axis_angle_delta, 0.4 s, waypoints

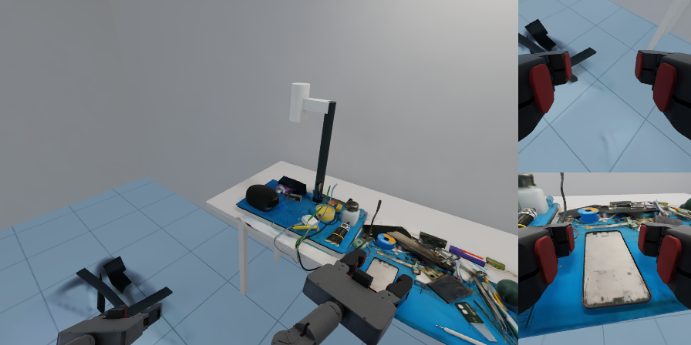R 650 -374 37, 64 -71 -30, -74 -67 0, 106. L 709 413 -241, 75 0 -66, 0 -100 0, 106. Base. Camera 128 0 612, 90 -1 -44, -1 -100 2

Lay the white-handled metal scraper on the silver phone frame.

right position: 0.0 0.0 0.8; rotation: 0.68 0.73 0.00 0.2
left position: 0.0 0.0 0.0; rotation: -0.06 -0.92 0.38 0.1
base: 0.0 0.0 0.0
